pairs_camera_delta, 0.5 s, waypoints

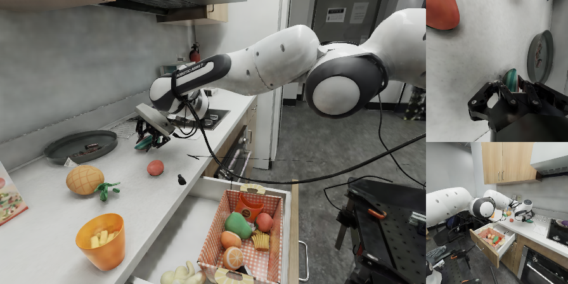R -265 13 802, -59 71 39, -77 -63 -1, 44. Camera 577, -4 -90 -44

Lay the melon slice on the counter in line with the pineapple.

position x=-2 y=+0 z=-3 rotation rx=-0.2 ry=-0.3 rz=+0.2 grip=-40
